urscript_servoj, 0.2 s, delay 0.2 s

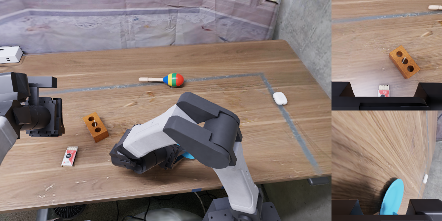R joints 58 118 66 -62 52 30, 222 -121 23, 53 -63 -57, 36 -44 82, 23. L joints 3 67 55 -40 9 10, 286 250 141, 61 -12 -78, -17 -98 1, 32. Camera -128 2 699, 62 -11 -78, -16 -99 1
servoj([1.0036, 2.0510, 1.1477, -1.0825, 0.8992, 0.5249]) # right
rq_move(176) # right
servoj([0.0600, 1.1754, 0.9613, -0.6973, 0.1544, 0.1828]) # left
rq_move(145) # left

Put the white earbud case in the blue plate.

servoj([1.0211, 1.9429, 1.2505, -1.3067, 0.7543, 0.5327]) # right
